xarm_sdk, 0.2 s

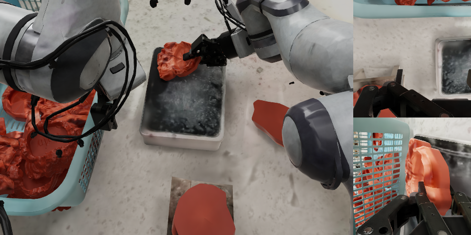R 698 -87 121, 12 81 -58, -2 -58 -82, 29. L 429 88 338, 0 0 -100, 97 -26 0, 87. Camera 77 -4 954, 46 -3 -89, -7 -100 0
right.set_servo_cartesian([698.2, -86.9, 121.4, -125.2, -3.3, -6.4])
right.set_gripper_position(275)
left.set_servo_cartesian([429.4, 87.8, 338.3, -180.0, 0.3, 75.2])
left.set_gripper_position(841)

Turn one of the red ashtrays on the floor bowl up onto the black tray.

right.set_servo_cartesian([707.1, -87.3, 114.8, -124.7, -3.6, -7.5])
right.set_gripper_position(41)
left.set_servo_cartesian([431.3, 86.7, 338.1, -180.0, 0.2, 75.3])
left.set_gripper_position(839)
